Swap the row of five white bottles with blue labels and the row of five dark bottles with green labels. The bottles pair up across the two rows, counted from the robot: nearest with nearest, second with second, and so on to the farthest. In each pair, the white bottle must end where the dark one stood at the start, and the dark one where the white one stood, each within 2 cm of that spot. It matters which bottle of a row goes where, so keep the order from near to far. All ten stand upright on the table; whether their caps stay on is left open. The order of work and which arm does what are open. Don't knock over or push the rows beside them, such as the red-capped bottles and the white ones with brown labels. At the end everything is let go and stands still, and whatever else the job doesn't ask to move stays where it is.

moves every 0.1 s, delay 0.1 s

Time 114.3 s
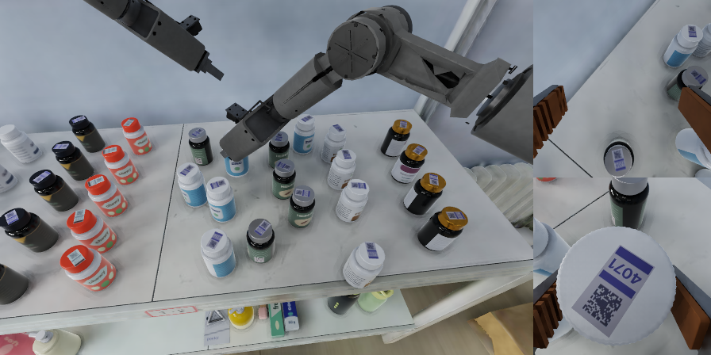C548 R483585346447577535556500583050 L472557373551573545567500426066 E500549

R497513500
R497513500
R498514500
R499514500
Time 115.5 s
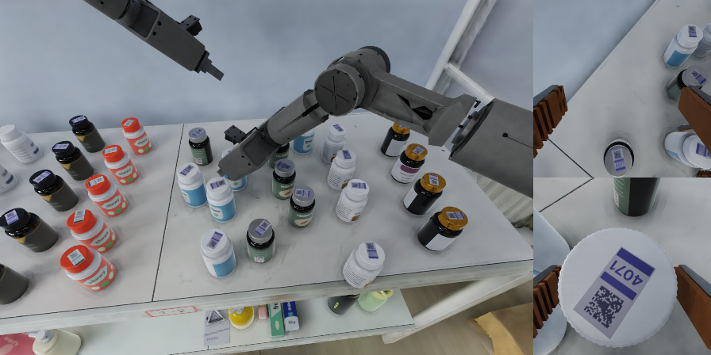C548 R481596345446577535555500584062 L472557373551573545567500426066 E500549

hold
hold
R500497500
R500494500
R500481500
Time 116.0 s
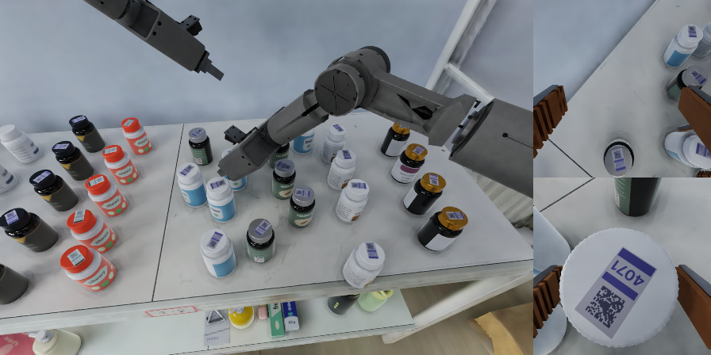C548 R481595345446577535555500584062 L472557373551573545567500426066 E500549

R499468500
R500464501
R499467500
R500481500
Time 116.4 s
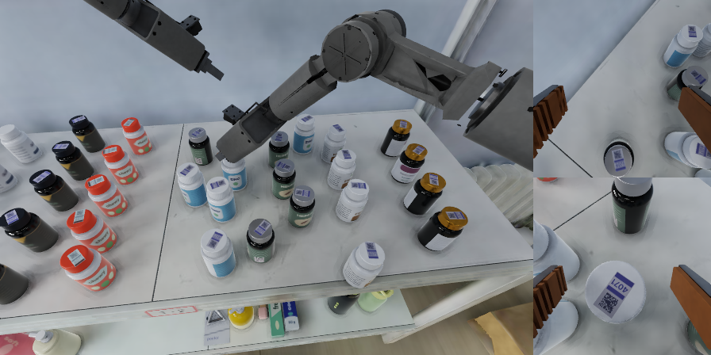C548 R482581346446577535555500583062 L472557373551573545567500426066 E500549

R499495499
hold
hold
R504500503 L498505498
R509500506501501500500 L496509497
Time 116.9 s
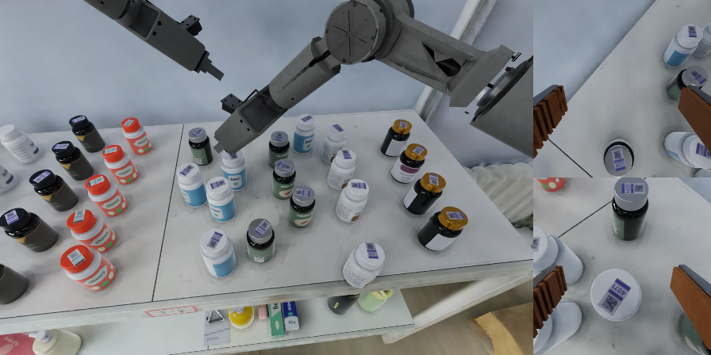C548 R482580346446576535555500584062 L473558373551573545566500425066 E500549

R510500507 L494511497501500499500
R511500509 L494512497
R511500509500501501500 L493512497
R511500508 L494511497
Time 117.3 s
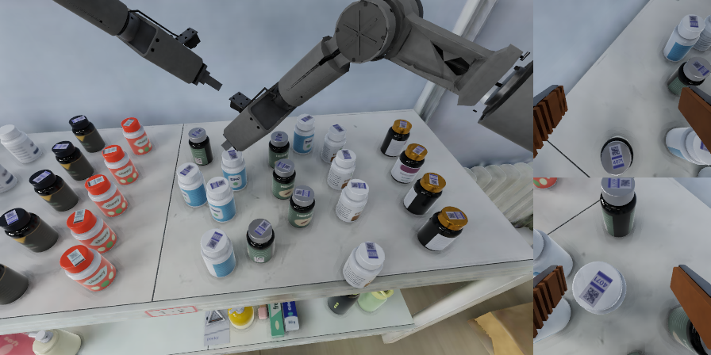C548 R486580349447576537556499583062 L471562371551573545566500425066 E500549

R512500508 L494511497
R511501508501501501500 L494512497501500499500
R511501509 L493512497
R512500509 L493512497
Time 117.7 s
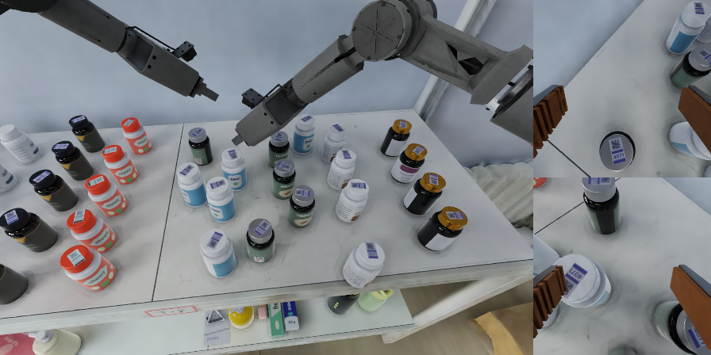C548 R490580352446575537557500582062 L469567370552572546566500425066 E500549

R512500508 L494512497
R511500508500501501500 L494512497
R511500509 L494511497
R512500509 L494511497501500499500
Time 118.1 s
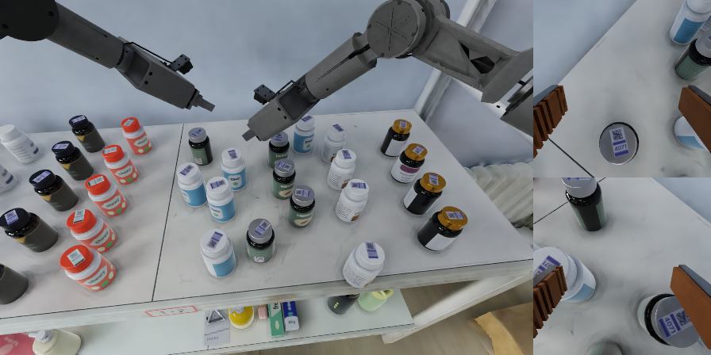C548 R495580356446575538557500582062 L466572368552572546566500425066 E500549

R511501508501501501500 L494512497
R511501509 L493512497
R512501509 L494512496
R511500509 L494512496
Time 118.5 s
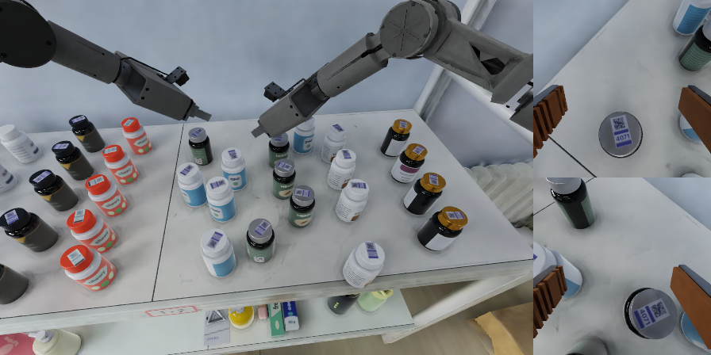C548 R499580359445574539558499582062 L464577367553571547566500425066 E500549

R511500508500501501500 L495509498
R511500508 L496507499501500499500
R512500509 L498503499
R510501507501501500500
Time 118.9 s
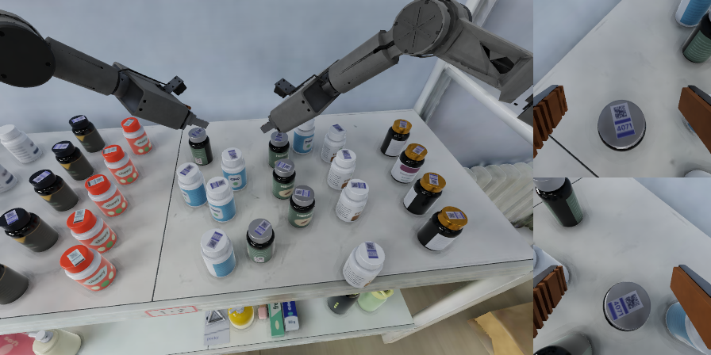C548 R504580363445573540558500581062 L462581366553570547566500425066 E500549

R511501508
R512500509500501501500
R511500508
R511501508
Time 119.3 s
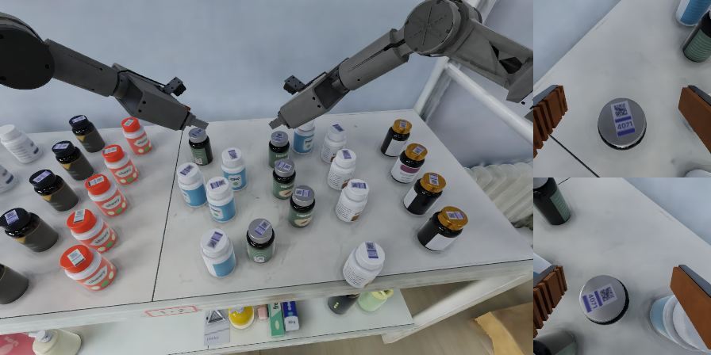C548 R508580366445573541559500580062 L462581366553570547566500425066 E500549

R506500505
R507500505501501501500
R508500506
R508501506
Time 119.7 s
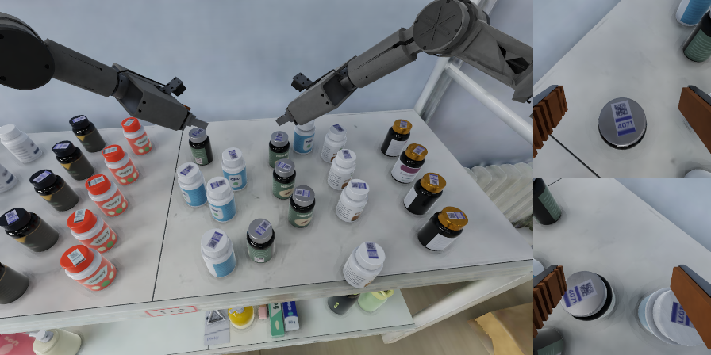C548 R512581369445572542560500580062 L462581366553570547566500425066 E500549

R506501504
R507500505
R507500505
R504500503
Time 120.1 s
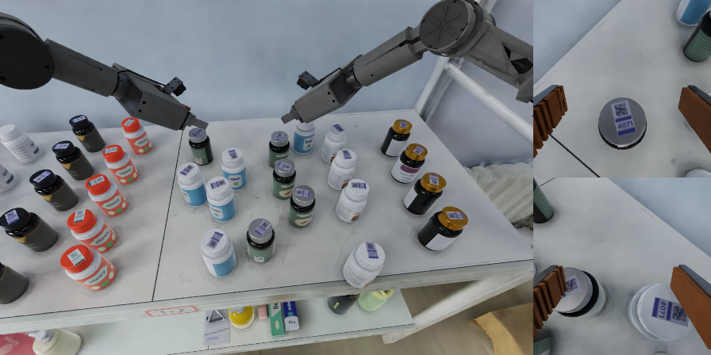C548 R515581371445572542560499580062 L462581366553570547566500425066 E500549

R504500503500501501500
R504500503
R505501504
R504500503
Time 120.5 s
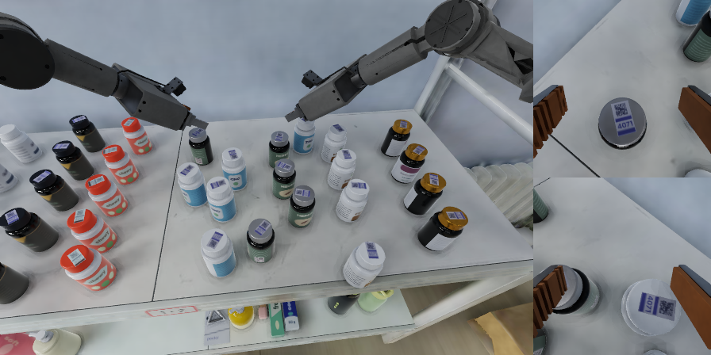C548 R517581372444571543561500579062 L462581366553570547566500425066 E500549

R504500503
R504500502501500500504
R503500502
R503500503
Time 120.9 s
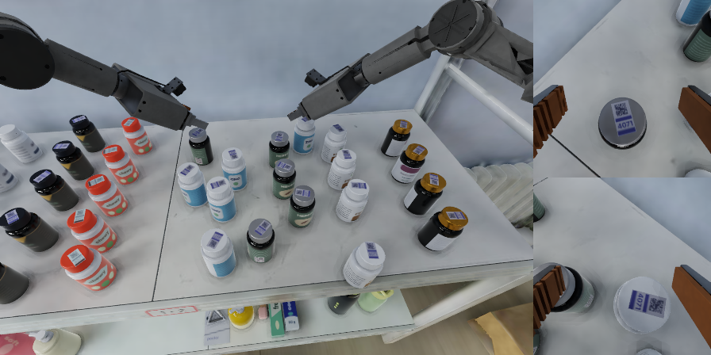C548 R518581373444571543561500579066 L462581366553570547566500425066 E500549

R502500502
R502500501
R502500502
R502500502
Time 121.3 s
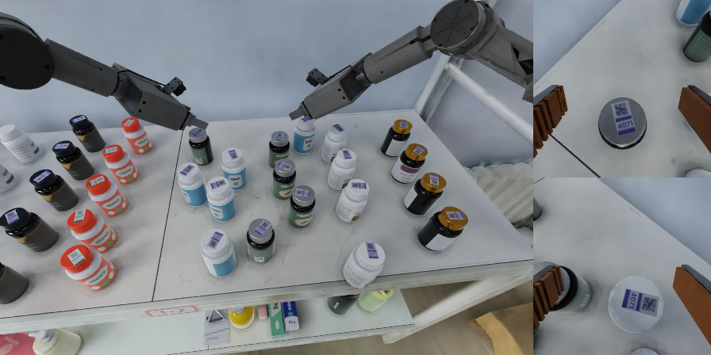C548 R519581374444571544561499579066 L462581366553570547566500425066 E500549

R502501501
R502501501500501500500
R502500501
R502500502
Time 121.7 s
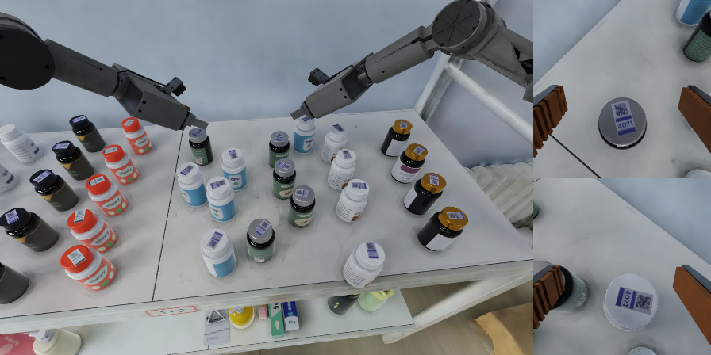C548 R520581375445571544562500579066 L462581366553570547566500425066 E500549

R502500502
R502500501
R502500501
R502500501
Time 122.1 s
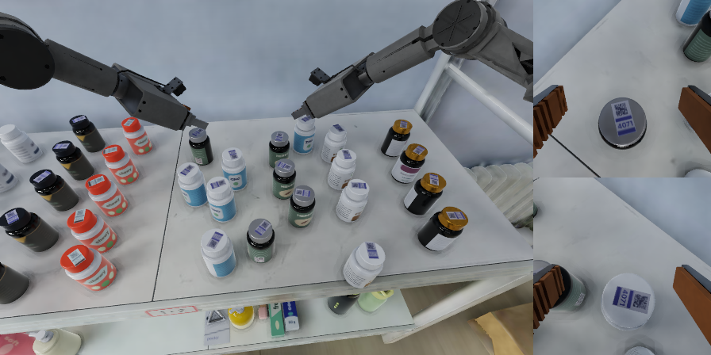C548 R521581375445571544562499579066 L462581366553570547566500425066 E500549

R502500501
hold
hold
hold
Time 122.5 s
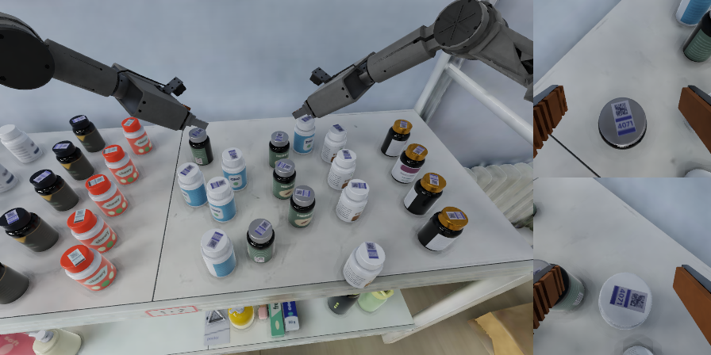C548 R521581375445571544562499579066 L462581366553570547566500425066 E500549

hold
R501502501 L499506500
R502504502 L498511499
R503508501 L498513499
R503512500 L499513500
R502513501 L500513500
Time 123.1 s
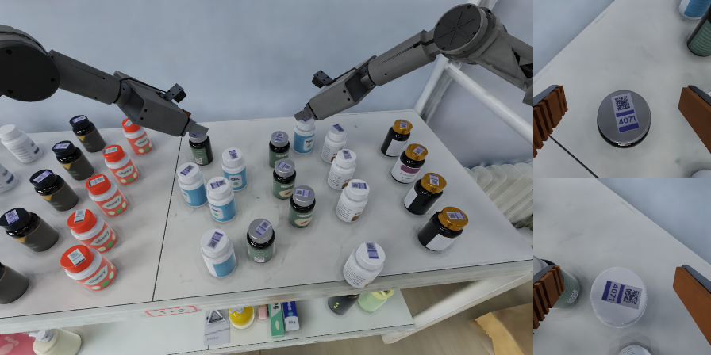C548 R522583376445571544562500579066 L462585366553570547566500425066 E500549

R500513500 L500513500
R500513500 L500513500
R501514500 L500513500
R500514500 L500513500
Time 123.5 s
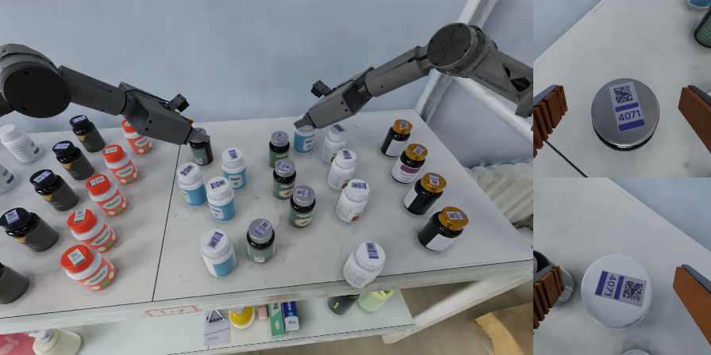C548 R523589376445571544562500579066 L462590366553570547566500425066 E500549

R500513500 L500513499
R500511500 L500511499
R500510500 L500510500
R500507500 L500506500
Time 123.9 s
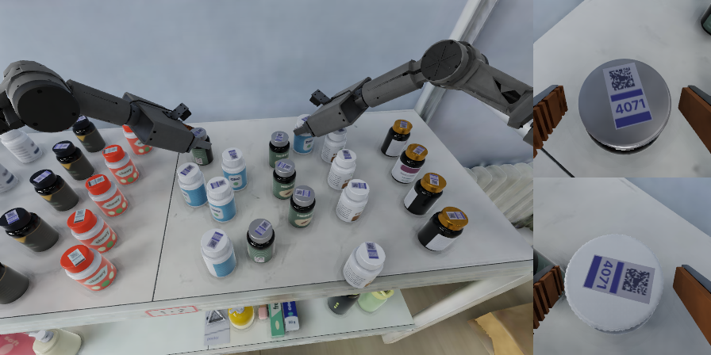C548 R523594376445571544562500579066 L462595366553570547566500425066 E500549

R500504500 L500503500
R500501500500500501471 L500501500500500500471
R500500500500500501471 L500501500500500500471
R500500500500500500489 L500500500500500500489
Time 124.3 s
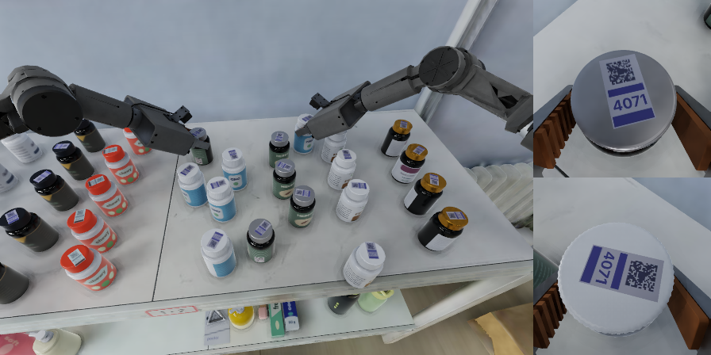C548 R523595376444571544562500579049 L462596366553570547566500425049 E500549

R500500500500500500489 L500500500500500500490
R500500500500500500489 L500500500500500500490
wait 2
R500491500 L499492500
R500481500 L500483500
R500468500 L508471503
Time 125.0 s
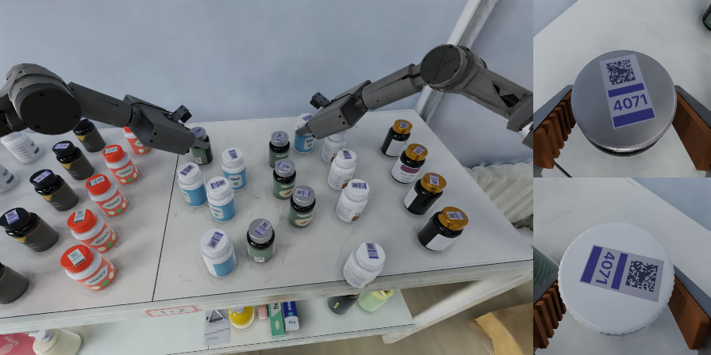C548 R523594376444571544562500579050 L461595365553570547566500425049 E500549

R500459500 L515463505500499500490
R499455500 L528460507500498500490
R499455500 L537461509500497500490
R492460491 L538465508500497500490
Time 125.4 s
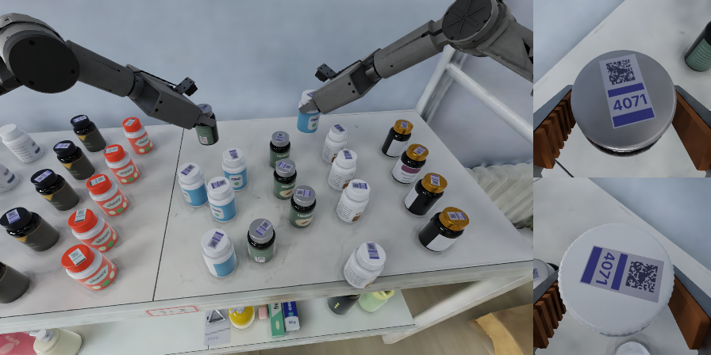C548 R524575376445571544562500578050 L471578369552570549569499428049 E500549

R486465483 L533469507
R488478485 L521480504
R493489491 L512490501500499500490
R497496496 L505496500
